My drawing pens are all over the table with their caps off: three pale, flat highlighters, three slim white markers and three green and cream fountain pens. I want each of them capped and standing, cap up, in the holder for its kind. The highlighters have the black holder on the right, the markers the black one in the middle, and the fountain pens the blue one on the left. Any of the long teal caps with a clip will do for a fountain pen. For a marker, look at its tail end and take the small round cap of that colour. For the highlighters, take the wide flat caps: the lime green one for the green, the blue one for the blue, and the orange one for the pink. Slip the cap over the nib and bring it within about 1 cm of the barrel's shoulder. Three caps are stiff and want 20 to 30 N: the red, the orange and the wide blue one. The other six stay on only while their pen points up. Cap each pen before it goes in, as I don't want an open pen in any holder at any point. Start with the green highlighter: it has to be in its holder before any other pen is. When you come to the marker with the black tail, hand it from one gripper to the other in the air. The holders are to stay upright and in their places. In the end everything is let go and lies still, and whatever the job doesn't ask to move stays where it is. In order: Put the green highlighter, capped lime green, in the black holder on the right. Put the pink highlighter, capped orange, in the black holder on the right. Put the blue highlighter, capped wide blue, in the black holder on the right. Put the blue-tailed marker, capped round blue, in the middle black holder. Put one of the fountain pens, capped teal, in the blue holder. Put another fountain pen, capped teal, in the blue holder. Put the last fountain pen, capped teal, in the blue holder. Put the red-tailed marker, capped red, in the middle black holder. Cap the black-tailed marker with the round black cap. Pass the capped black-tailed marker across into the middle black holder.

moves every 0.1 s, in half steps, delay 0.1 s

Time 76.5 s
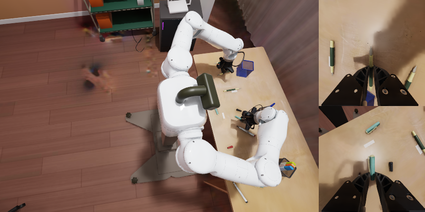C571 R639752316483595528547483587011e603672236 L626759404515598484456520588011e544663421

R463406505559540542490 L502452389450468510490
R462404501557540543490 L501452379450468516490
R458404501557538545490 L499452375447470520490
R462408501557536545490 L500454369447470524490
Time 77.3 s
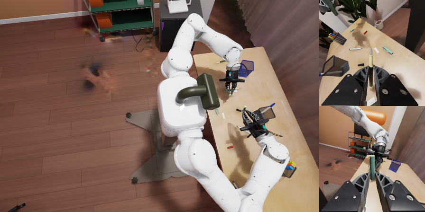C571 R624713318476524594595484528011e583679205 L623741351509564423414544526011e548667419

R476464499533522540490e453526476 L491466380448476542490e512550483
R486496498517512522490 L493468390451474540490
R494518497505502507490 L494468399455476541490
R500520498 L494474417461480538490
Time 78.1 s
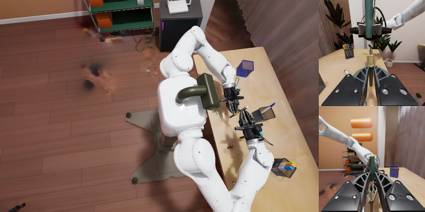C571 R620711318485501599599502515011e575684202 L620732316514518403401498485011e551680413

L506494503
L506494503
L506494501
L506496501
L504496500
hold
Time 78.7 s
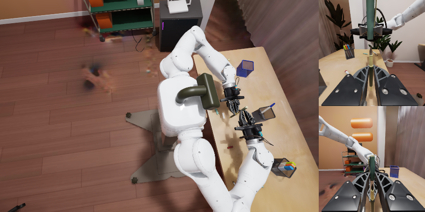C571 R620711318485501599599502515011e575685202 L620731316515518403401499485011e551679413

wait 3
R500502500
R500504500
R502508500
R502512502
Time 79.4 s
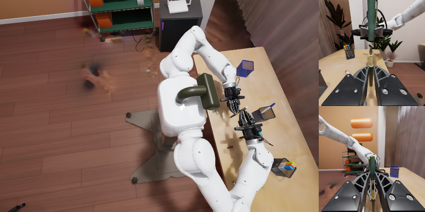C571 R620711318485501599599502515011e575685202 L621731316515518403401499485011e552679413

R500510502
R500508502
R500506502
R500506502
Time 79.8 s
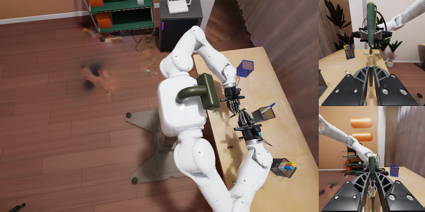C571 R620713318485501599599502515011e575685202 L621731316515518403401499485011e552679413

R500506502
R500506502
R500506502
R500506502
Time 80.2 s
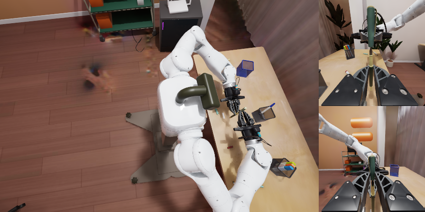C571 R620714318485501599599502515011e575686203 L621731316515518403401499485011e552679413

R500504502
R500504502
hold
hold
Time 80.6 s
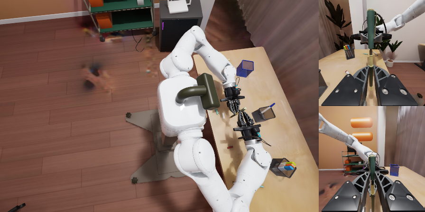C571 R620715318485501599599502515011e575686203 L621731316515518403401499485011e552679413

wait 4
R500502500
R500506498
R500512498
R500516500
R500522500
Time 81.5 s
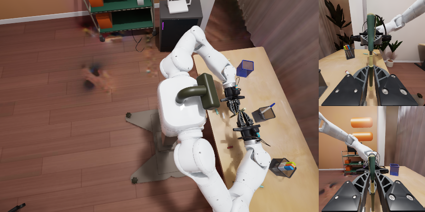C571 R620717318485501599599502515011e576687203 L621731316515518403401499485011e552679413

R500526500
R500528500
R500528500
R500524500
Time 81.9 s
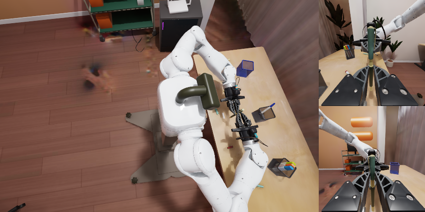C571 R620722318485501599599502515011e576689205 L620731316515518403401499485011e552679413

R500520500
R502512500
R502506500
R500502498500502500516
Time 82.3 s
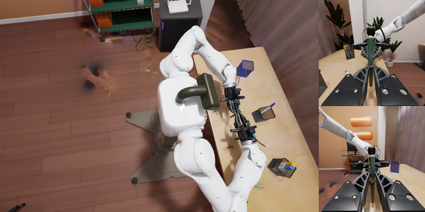C571 R620725318485501599599502515011e576690206 L620731316515518403401499485011e552679413

R500502498500502500516
R500500496500500500513
R503500494
R507500479 L513498524500496502490
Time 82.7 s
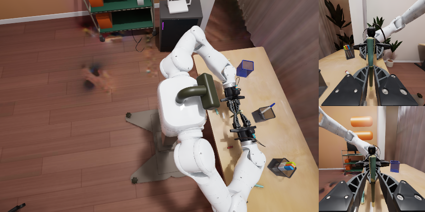C571 R620725318485501599599502515025e576690206 L620731316515518403401499485011e551679414

R509498463 L527494546502490502490
R508506471488494484519 L545492572504484500490
R501514488478486467519 L550488585506482501490
R499514506473480454511 L558486600506478501490
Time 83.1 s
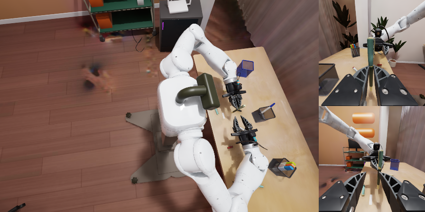C571 R620727313481508598598496519038e576688204 L626730327522520404403498478011e549677415

R498520514470478448500 L563484607506478501490
R495520526471476442500 L566484615508476503490
R492520533471472440500 L570482619508474501490
R489524539474470436500e522502521 L570480621508474501490e489498505
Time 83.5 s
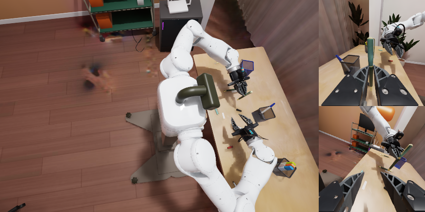C571 R620733315475539589585466539043e580684206 L639727349536525410408498462011e547673418

R489524541478468433500e517508522 L569480623508472501490e496502501
R484526544484466434500 L567482623506470501490
R484526544488462432500 L563484623506472501490
R481528542492458433500 L564480617506472501490
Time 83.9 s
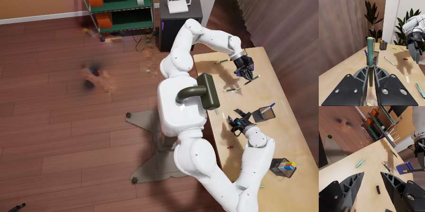C571 R618740323481564574548440564043e584685210 L653723374553530421417500445011e546673418

R479528540494454435500 L563480611506470501490
R477528537496450437500 L556482600504472500490
R477524537500446437500 L553482593504474500490
R475524535499440441500 L543486576504478500490
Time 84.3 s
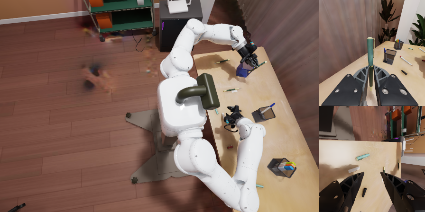C571 R615747330492574566491433574043e587686215 L665720396567533434429502429011e549672417

R476526531496436447500 L535486563502480500490
R478522528494434451500 L518494532502488500490
R481522524494434455500e524496537 L507496509
R479516522489432460500 Le500510498
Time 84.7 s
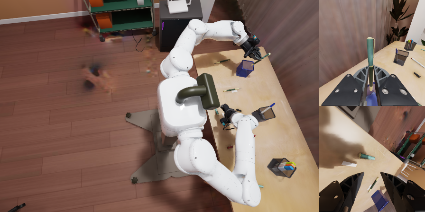C571 R611752335492579560435450557043e591686222 L670718406574534442438503422011e552671416

R480516518485432462500 Le500510496
R484510516482432466500 L500502496
R482510512478434469500e557420574 L499506496
R487506508476436469500e556402586
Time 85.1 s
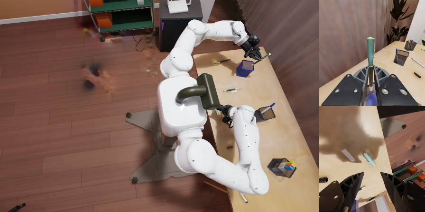C571 R607756339488588545405476521043e599680233 L670718406574534443438503422011e552672416

R492504501472438468500
R492502499469446472500
R492500501471452474500e518414601
R496500501484474484500e508440563
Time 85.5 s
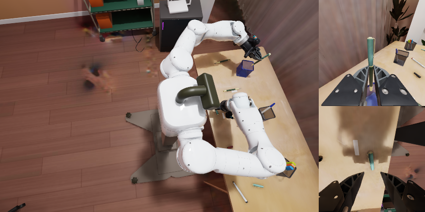C571 R604757339492597523402496482043e607664249 L670718406574534442438503422011e552672416

R502498496493492493500
R500500496
hold
hold
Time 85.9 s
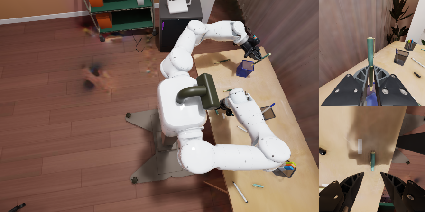C571 R604757339496598517403500475043e608658256 L670718406574534442438503422011e552673416

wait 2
L500514498498502498490
L500528498
L500552498
L500566498
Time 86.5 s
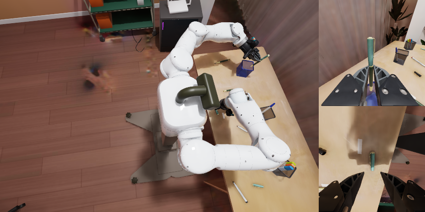C571 R604757339496598517403500475043e608658256 L670722406574533442437503422011e554675414

L499576496
L498574498
L500560500
L500548500
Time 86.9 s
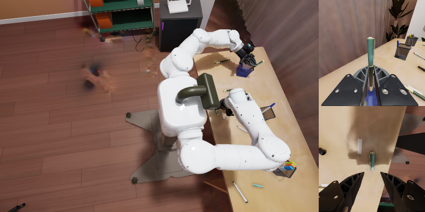C571 R604757339496598517403500475043e608657256 L670735405574533441437503422011e559681409

L500528502
L500516502
L500506502500500498514
L500502500500500498510
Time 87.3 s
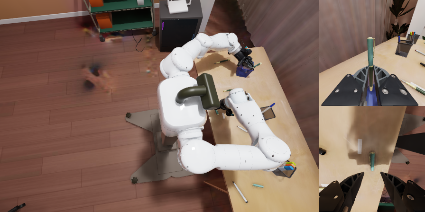C571 R604757339495598517403500475043e608657256 L670740405574533441437503422012e563684405

L500498502500500500508
L500496502
L491492511
L482488516
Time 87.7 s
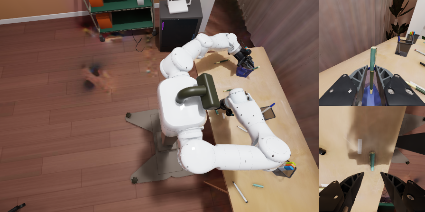C571 R604757339495598517403500475043e608657256 L670740405574533441437503423021e562684405

L471488527
L462484528
L460488533520510502524
L461494536542520503524
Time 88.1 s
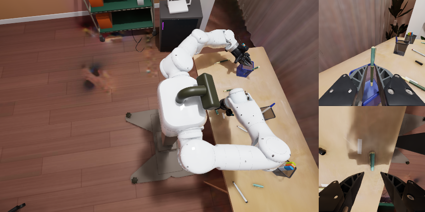C571 R604757339495598517403500475043e608657256 L663738410573535441436505423025e556681410

L467494538556528503515
L467496540562534506500
L469498538564538504500
L469498538566540504500
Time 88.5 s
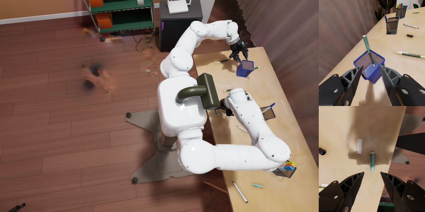C571 R604757339495598517403500475043e608657256 L655739418558561447421529447044e553672415

L467506536566544502500
L470506533563548500500e482480512
L466514530561550499500e480488512
L469516526555552497500
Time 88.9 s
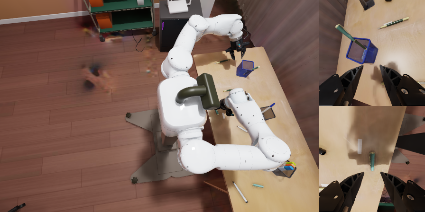C571 R604757339495598517403500475043e608657256 L648742427542584466410543494044e551666418

L463524522551556498500
L461528519549558498500
L460530515542558499500
L458530513538558501500
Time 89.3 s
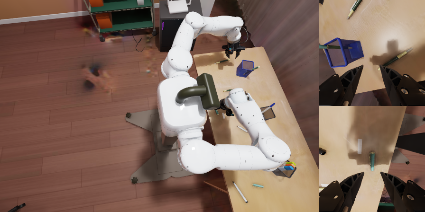C571 R604757339495598517403500475043e608657256 L640747432534593485419537546044e546664420

L458528511534556504500
L457530507529554508500
L461528505527552511500
L461526505525550513500
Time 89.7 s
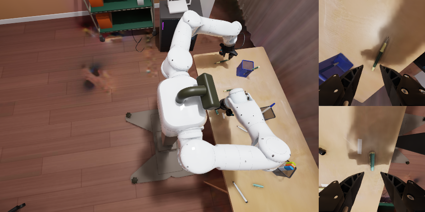C571 R604757339495598517403500475043e608657256 L633753435527596497445518582044e543663421

L469520502520542515500
L474516501518536516500
L490506497511520507500
L499502496502506502500
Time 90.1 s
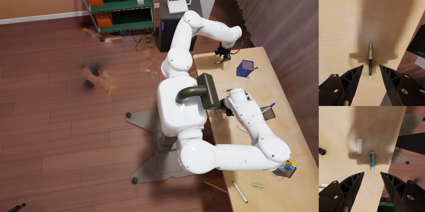C571 R604757339495598517403500475043e608657256 L627757437517598505469501595044e543663421

hold
hold
hold
hold
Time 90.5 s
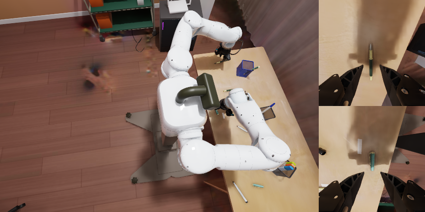C571 R604757339495598517403500475043e608658256 L627757436516599505471500596044e543663421

R500516500500502500485 L500514498500500500483
R500530500502502500485 L500528498502500498483
R498540500502500500490 L496540498502500500490
R500542500e499494526 L492542499
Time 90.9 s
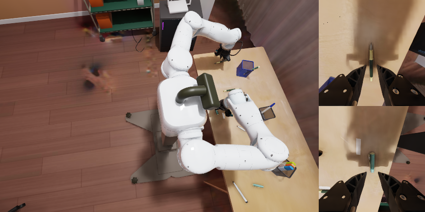C571 R604760339496598518403500476030e608659257 L627760436518598506471500596029e544664421

R500534500e498484530 L494534499
R507522495 L496526501
R506512499 L498516500
R502508500 L496510501e508490499
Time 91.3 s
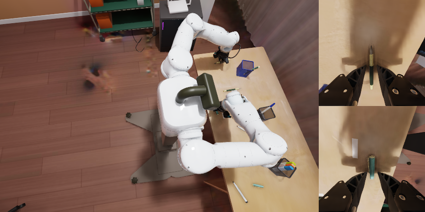C571 R604766339496598518403500475029e607658260 L627765436517598506471500596029e546666420

R502506500500502500471e499488512 L496506501500500500471e506488499
R502504500500502500471e499488512 L500500502500500500471
R506500501500500498484 L502498500500500500484
R504500500500500498489 L502500500500500500490
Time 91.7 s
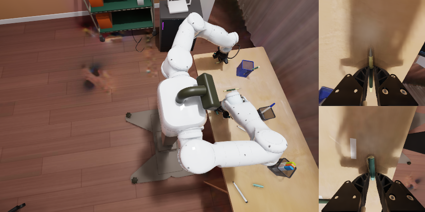C571 R603767339495598517403499476011e607657262 L626766436517598506471500596011e547664420

R504500500500500498489 L500500500500500500490
R502500500500500498489 L500500500500500500490
hold
hold
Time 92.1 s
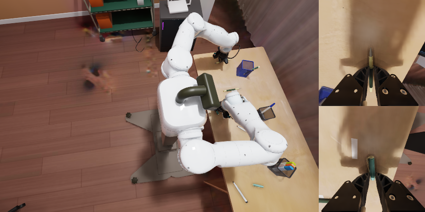C571 R604767339496598518403501476011e607657262 L626766436517598506471500596011e547664420

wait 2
R500488500 L500488500
R500476500 L500476500
R504462499506520515490 L501470476488490497490
R507458495511540528490e504484454 L504468452477482493490
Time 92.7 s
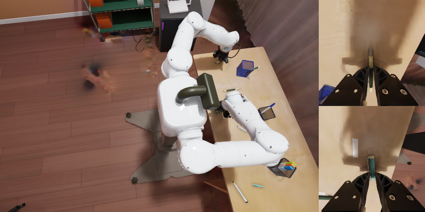C571 R603764339495598518402499478011e608656260 L626764435517599504469501595011e545663420

R513456490514554534490e502490436 L501470430468480496490
R514452488516560536490 L500470415464478498490
R516448486517564540490 L498470399460478501490
R512448483517564544490 L497470393459478505490
